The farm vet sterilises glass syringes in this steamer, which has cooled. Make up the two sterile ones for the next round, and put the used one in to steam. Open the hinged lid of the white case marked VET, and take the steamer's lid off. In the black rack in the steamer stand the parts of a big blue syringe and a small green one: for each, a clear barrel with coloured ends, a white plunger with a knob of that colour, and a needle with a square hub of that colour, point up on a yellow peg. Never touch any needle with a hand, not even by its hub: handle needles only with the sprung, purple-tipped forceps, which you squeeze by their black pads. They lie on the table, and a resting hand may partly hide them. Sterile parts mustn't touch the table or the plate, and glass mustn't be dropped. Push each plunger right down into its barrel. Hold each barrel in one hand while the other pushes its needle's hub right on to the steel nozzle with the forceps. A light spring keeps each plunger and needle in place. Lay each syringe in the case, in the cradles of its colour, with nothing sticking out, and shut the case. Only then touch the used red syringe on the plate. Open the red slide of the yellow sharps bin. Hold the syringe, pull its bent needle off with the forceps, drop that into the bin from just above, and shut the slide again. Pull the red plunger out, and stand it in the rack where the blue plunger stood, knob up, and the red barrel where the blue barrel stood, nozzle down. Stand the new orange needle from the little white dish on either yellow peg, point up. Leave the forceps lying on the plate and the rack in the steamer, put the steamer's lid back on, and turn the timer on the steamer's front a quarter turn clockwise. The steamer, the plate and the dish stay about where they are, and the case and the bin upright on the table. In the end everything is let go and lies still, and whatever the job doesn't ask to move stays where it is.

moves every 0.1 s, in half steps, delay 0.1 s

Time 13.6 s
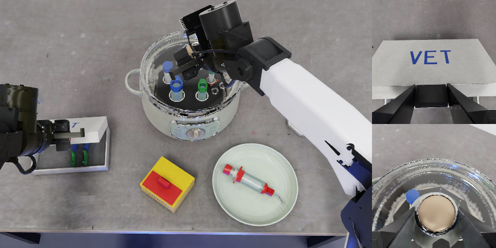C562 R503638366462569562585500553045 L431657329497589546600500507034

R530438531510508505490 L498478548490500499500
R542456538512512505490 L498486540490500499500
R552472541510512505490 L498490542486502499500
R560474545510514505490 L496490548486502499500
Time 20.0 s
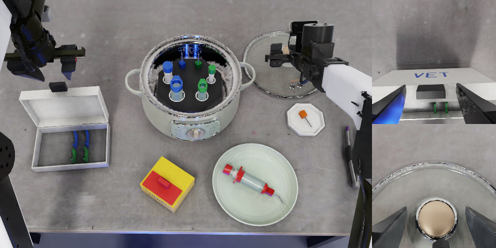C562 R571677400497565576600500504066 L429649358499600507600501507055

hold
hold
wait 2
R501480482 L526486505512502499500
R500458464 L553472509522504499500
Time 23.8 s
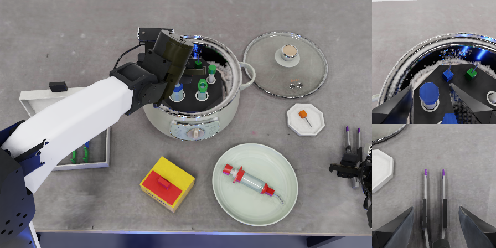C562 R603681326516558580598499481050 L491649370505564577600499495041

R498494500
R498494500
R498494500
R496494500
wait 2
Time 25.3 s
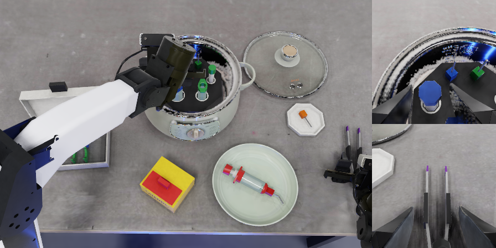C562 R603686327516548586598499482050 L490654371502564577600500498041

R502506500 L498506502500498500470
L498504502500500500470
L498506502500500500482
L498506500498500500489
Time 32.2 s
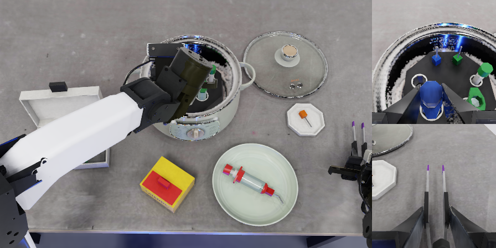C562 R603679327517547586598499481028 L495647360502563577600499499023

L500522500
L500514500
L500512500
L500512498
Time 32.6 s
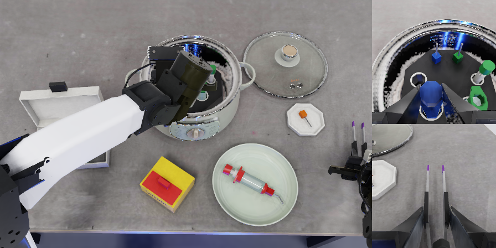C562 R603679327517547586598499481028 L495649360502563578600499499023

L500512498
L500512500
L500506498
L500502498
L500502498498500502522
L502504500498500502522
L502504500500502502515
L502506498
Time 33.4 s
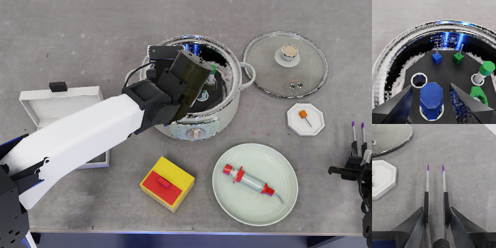C562 R603679327517547586598499481028 L495648360501563578600499499042

L502506498
L502504498
L500504498
L520468507498500500491
L541432514498500500492
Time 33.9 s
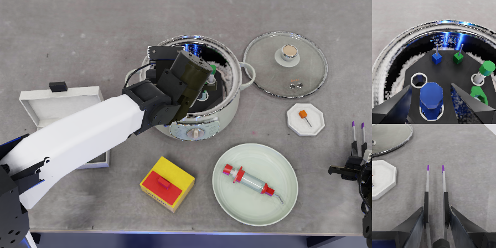C562 R603679327517547586598499481028 L496648361501563578600499499041

L559456519498500502495
L559504517494500504500
L555534515490500507500
L534522508494500504500
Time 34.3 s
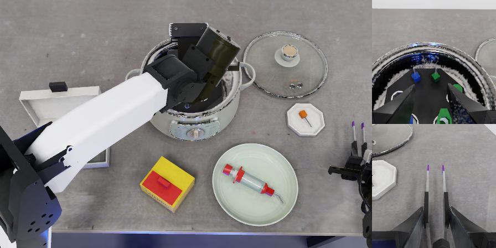C562 R603679327517547586598499481028 L508641366501563577600499499035

L522522507
L518528509
L522532509
L520526507
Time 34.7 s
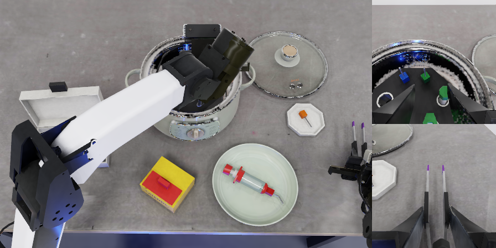C562 R603679327517547586598499481028 L511644367501564577600500500035

L516520505
L514518505
L514518505
L514518503498498500500
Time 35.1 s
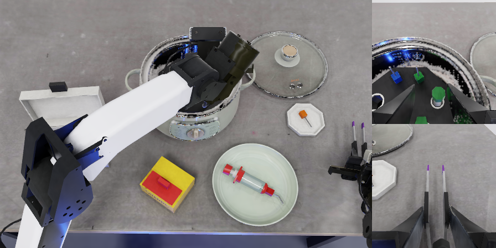C562 R603679327517547586598499481028 L514646369501564577600500500035

L512518503
L510518501
L506516500
L504512498
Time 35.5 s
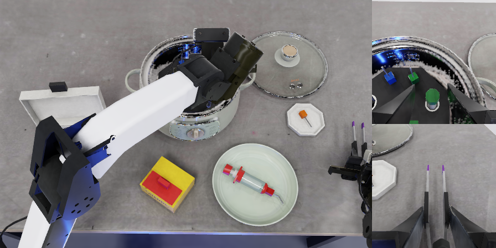C562 R603679327517547586598499481028 L516648370500564577600499501035

L502510498
L502510498
L502510498
L502510498
L502510496
L502510498
L502510498
L502510498
L502510498
L502510496
L502510498
L502510498
L502510498
L502510496
L502510496
L502510496
L502510498
L502510498
L502510496
L502510496
L502510498
L502510498
L502510496
L502522498
L502534498
L502540502
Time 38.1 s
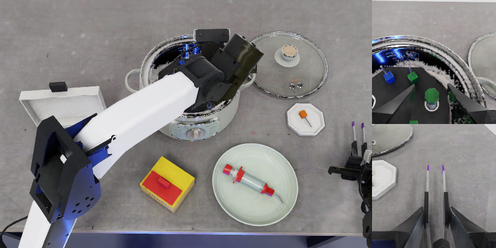C562 R603679327517547586598499481028 L516649370500564577600499501035

L504540506
L502534506
L500530504
L502522502
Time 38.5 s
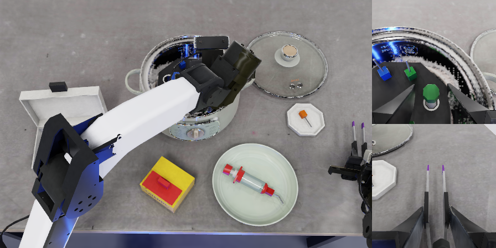C562 R603679327517547586598499481028 L516654371500563577600499501035

L502518500
L502516500
L502514500
L502512500496504502472
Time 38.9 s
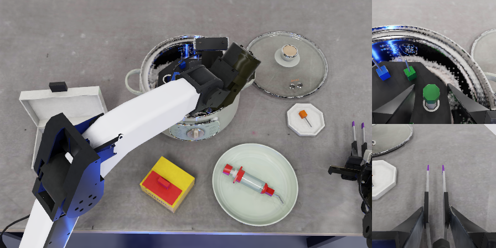C562 R603679327517547586598499481028 L516655371500563577600499501035

L502512498498504502472
L502512498498504502484
L502510498496502502491
L502510498496502502491
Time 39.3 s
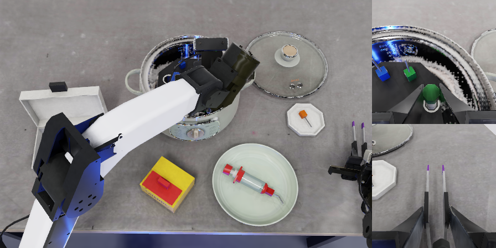C562 R603679327517547586598499481028 L516655371500563578600499501016

L502512498496502502491
L502494498
L502474498
L500460498
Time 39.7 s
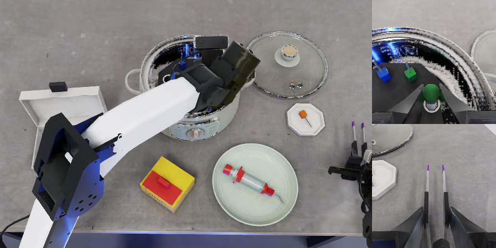C562 R603679327517547586598499481028 L516653371500563577600499501016

L500458498
L500434496
L498412494
L487442475494502504490
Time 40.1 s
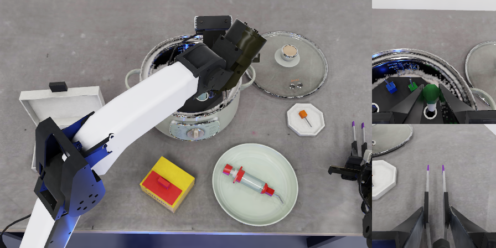C562 R603679327517547586598499481028 L516639372501562578600497501016

L480484459492502506490
L484504457494502506490
L488498467
L491494476
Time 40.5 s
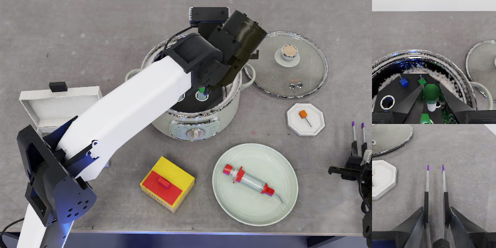C562 R603679327517547586598499481028 L513632365500564577600500500016

L493502482
L495508484
L495510486
L495508486
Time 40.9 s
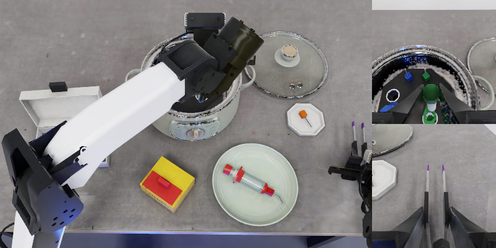C562 R603679327517547586598499481028 L511633362500564577600500500016

L495506486
L497506486
L499506490
L502504494
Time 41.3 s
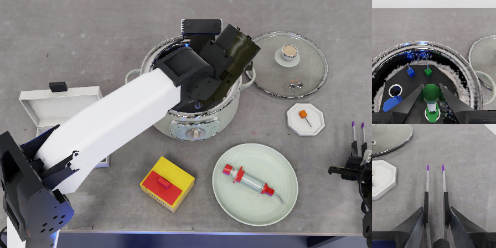C562 R603679327517547586598499481028 L510633360500564577600500500016

L502504498
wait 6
L500502502
L500502504502500502490
L500512504
L500522504
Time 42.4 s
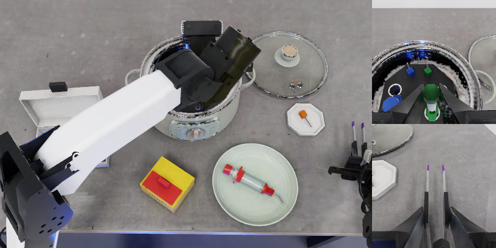C562 R603679327517547586598499481028 L510634360500563577600500500016

L502524502
L502522502
L500528502
L500538502
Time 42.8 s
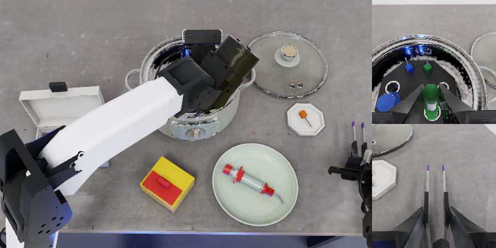C562 R603679327517547586598499481028 L510640360500563578600500501016

L502546502
L502540502
L502532502
L500530502
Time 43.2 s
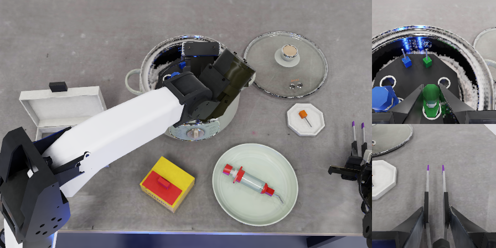C562 R603679327517547586598499481028 L510647360500563578600500501016

L500526502
L500522502
L500520502
L500522502
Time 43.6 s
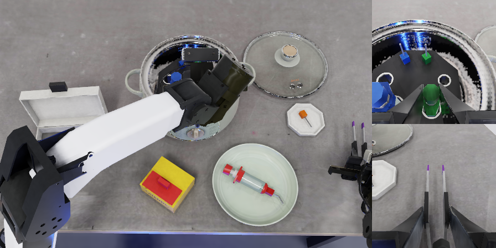C562 R603679327517547586598499481028 L510650360500562578600499501016

L500522502
L500516502
L500516502
L500516502
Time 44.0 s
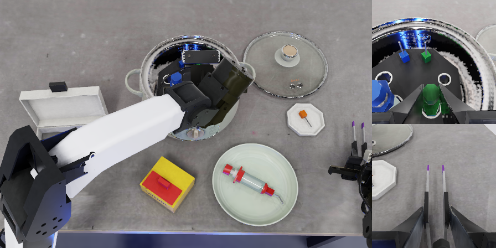C562 R603679327517547586598499481028 L510650360500562578600500501016

L500516502
L500516502
L500516502
L500510502
L498506502
L498506502
L500506502
L500508502
L500508502
L500506502
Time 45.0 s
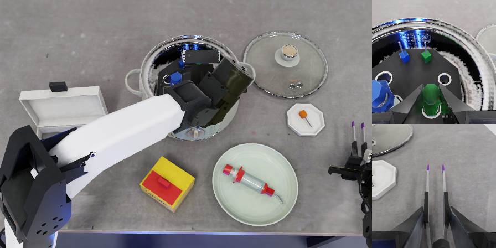C562 R603679327517547586598499481028 L510650360500562578600500501016

L498506502
L498506502
L500508502
L500508502
L498506502
L498506502
L500506502
L500506502
L498508502
L498506502
L500506502
L500508502
L498506502
L498506502
L500506502
L500508502
L498508502
L498506502
L500506502
L500508502
L500508502496502502521
L500506502496502502521
L500506500498502502515
L500506500
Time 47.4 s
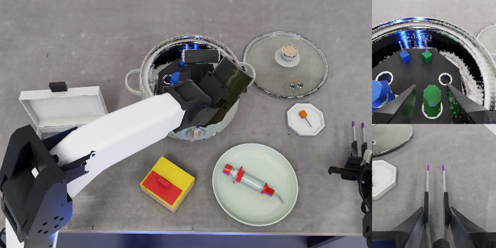C562 R603679327517547586598499481028 L510651360499563578600500501036

L500506500
hold
hold
L502518502498504498500
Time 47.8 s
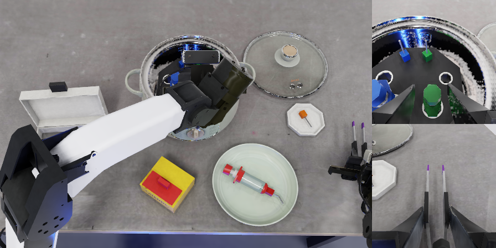C562 R603679327517547586598499481028 L510651360499563578600501500036

L502536502
L502534502
L504522502
L504512500
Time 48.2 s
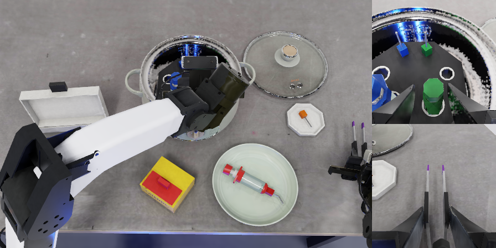C562 R603679327517547586598499481028 L510656360500563578600500499036

L504508500
L504506500
L502506500
L502506500500502500473
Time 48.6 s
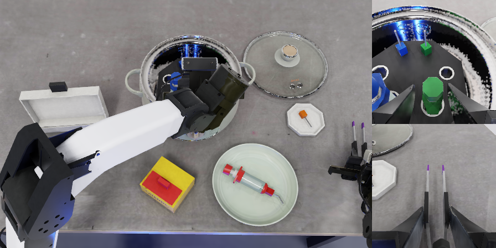C562 R603679327517547586598499481028 L510656360501563578600500499036

L502506500500502500473
L502504500500502500484
L502502500500502500489
L502502500498502500489
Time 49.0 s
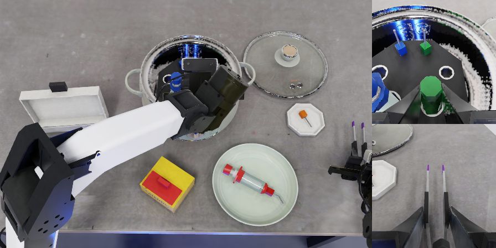C562 R603679327517547586598499481028 L510657360501562578600500499021

L502502500498500498489
L502480500
L502456498
L500440500
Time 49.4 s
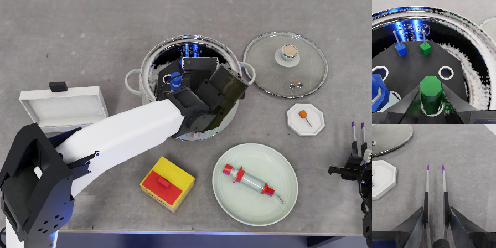C562 R603679327517547586598499481028 L510654360501563578600500498021

L500436498
L491458488497498484490
L483480481496494470490
L481488481494492460490
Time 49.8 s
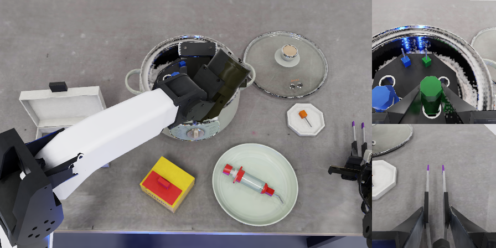C562 R603679327517547586598499481028 L509645359504563577600495499021

L483484485496490456490
L485482483496490456490
L485482483496490456490
R480482509 L487486485496492460490
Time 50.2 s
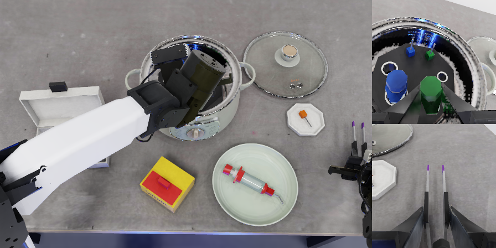C562 R603679327517547586598499481028 L504643355515564576595471506021

R459462518 L489486489498492466490
R449454523 L493486490498494470490
R467478512494502504500 L498488494499496478490
R468482510494504504500 L496488494499496478490
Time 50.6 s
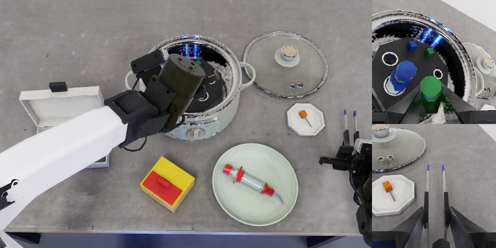C562 R595671331515546588599499484028 L502641352523561575588453512021

R457472514496504502500 L491488490497496476490
R447458523 L490486491497494472490
R469476514 L494488494499496478490
R469480512494502500500 L496490494499496478490
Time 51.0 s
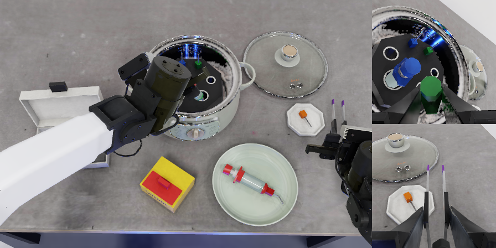C562 R586665335515546587599499484028 L500640351528559575580442516021

R457472516494496500500 L493488490499496476490
R445460523496492500500 L490484491499496472490
R465476514494496500500 L496486494499496480490
R463480514492492500500 L496486494499496480490
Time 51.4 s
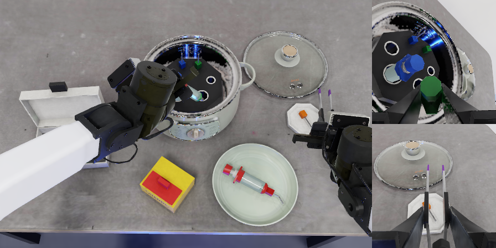C562 R576658339511548587599499488028 L497639349534556576570431519021

R453476518488486499500 L493488490499496476490
R441466525488480501500 L489484489499496472490
R459480516490486501500 L494486494499496478490
R457486514488484499500 L496486494499496478490
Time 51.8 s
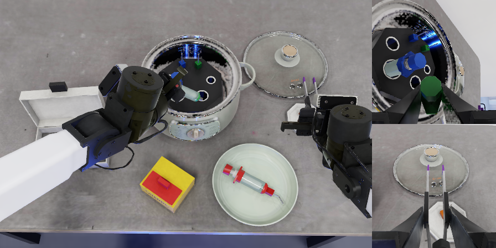C562 R569653343504553585600499496028 L495638347538553576561424522021

R445482519486480499500 L491486490499496476490
R435472523488476499500 L489484489499496472490
R455484514490484499500 L496484494499498478490
R455488514490484499500 L496486492499498478490
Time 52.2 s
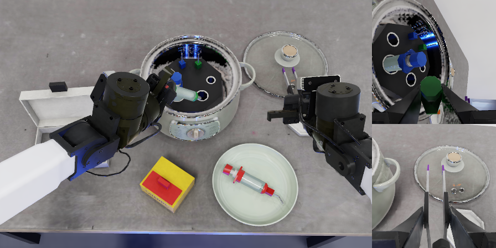C562 R559648347494558581600498508028 L493637345542549576550417525021

R445484521488480499500 L491486490499496476490
R433478525488476499500 L489484489499494472490
R453488514490482499500 L494484494501496480490
R453494514488482499500 L496484492501498480490
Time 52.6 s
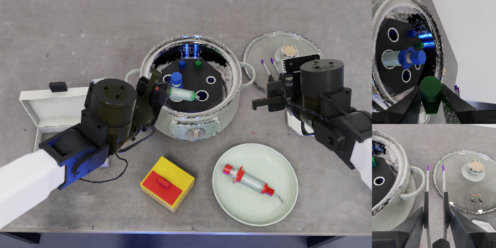C562 R548644351485563577598499520028 L491635343546544577537412528021

R443494521488480497500 L491484490499498476490
R429490526488476499500 L489482489499496472490
R451496515490482499500 L494484492499498478490
R453506514488482499500 L496486492499498478490
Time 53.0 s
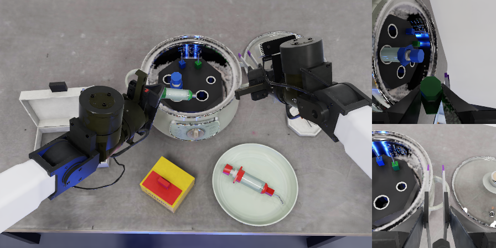C562 R537641356476568569594500533028 L489634341549538578523408531021

R441512521488478499500 L491486490499496476490
R431516522486476499500 L489482489499496474490
R451514513490482499500 L494482492501498480490
R466522510492486498500 L496486494501498482490
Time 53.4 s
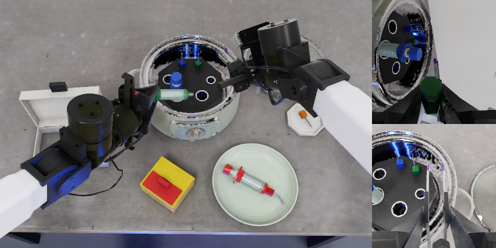C562 R526643360468572561590501544028 L486632340551533580510406533021

R474530509494490498500 L496488494499498484490
R476532509494490498500 L496486494499498484490
R478526509496490500500 L498486494501500486490
R480518509496492502500 L498490496501500488490
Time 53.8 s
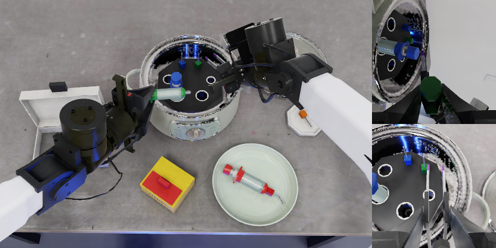C562 R523648361467575557588502548028 L485632339551530580503406534021

R484516509498494502500 L500490496501500490490
R486514507498494500500 L500488496502500492490
R486514507498494500500 L500488496502500492490
R486514505498494500500 L500490496502502492490
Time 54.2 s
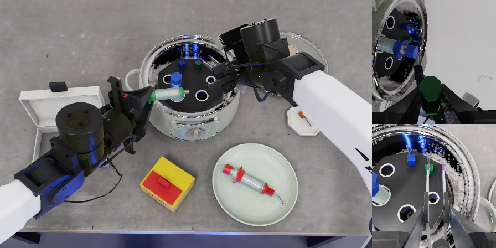C562 R521650363465575556586503551028 L485631338552528581498406534021

R486514505498494500500 L500492496502502492490
R488508505 L502490498
R492506502 L502490498
R496502502 L502492498
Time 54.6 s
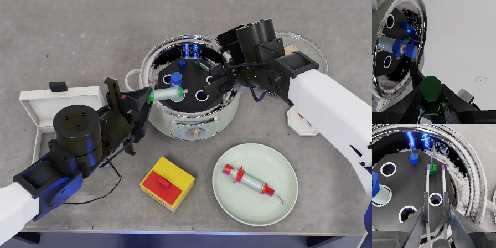C562 R520652363464576554585503553028 L484631338552527581495406534021

R494502502 L504492498
R496504500 L504492500
R496504500 L504492500
R496504500 L504492498
R496504500 L502490498
R496504500 L502490498
R496504500 L504492500
R496504500 L504492500
R496504500 L504492500
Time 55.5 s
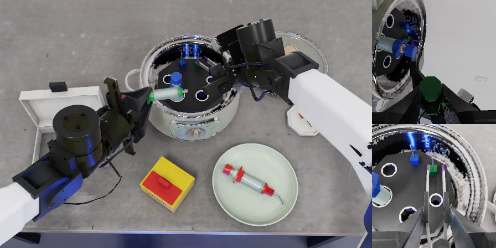C562 R519652363463576554585503553028 L484631338552527581495406534021

L502492498
L502492498
L502492498
L504492500
L504492500
L502494500
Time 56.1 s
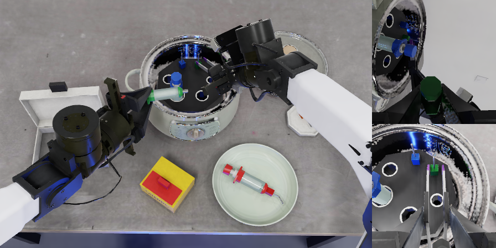C562 R519652363463576554584503553028 L484631338552526581495406534021

L502494500
L502494500
L502494500
L502494500
L502494500
L502494500
L500494500
L500496500
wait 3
R496504502
R492508504500498498500
